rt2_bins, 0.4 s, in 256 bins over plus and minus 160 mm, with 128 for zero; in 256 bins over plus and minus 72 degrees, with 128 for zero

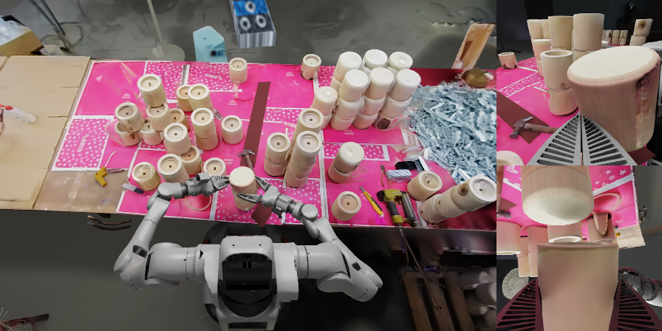R 435 -4 256, 54 81 -23, -81 58 12, 117. L 479 72 230, 36 -85 -39, -92 -39 -1, 0. Camera -133 3 1525, 47 -1 -88, -2 -100 0

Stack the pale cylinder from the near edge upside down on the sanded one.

0 128 128 128 124 123 129 14 128 128 128 128 128 128 255
